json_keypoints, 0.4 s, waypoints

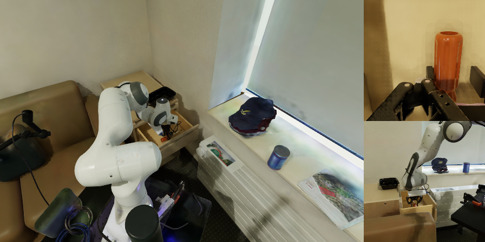R 605 175 -176, 2 -1 -100, 50 87 1, 50. Camera -252 -319 938, 66 29 -70, 40 -92 0
{"arm": {"points": [602.3, 175.7, -55.9, 587.7, 144.4, -176.1, 622.9, 205.2, -175.7]}}

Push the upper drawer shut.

{"arm": {"points": [600.8, 174.7, -54.9, 585.9, 143.1, -174.9, 621.4, 202.9, -174.9]}}
